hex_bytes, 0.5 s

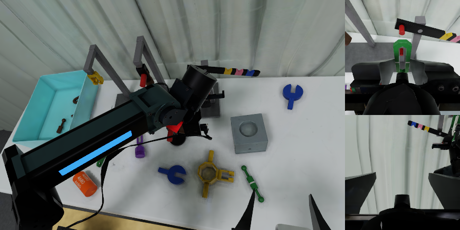R 75 441 69, 17 6 98, -98 0 17, 85. L -78 516 375, 3 70 71, 100 1 -5, 28. Camera 705, -22 84 50, 97 26 0

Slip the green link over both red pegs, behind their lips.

80080080080080080000083F8088807EA80F81AFFF
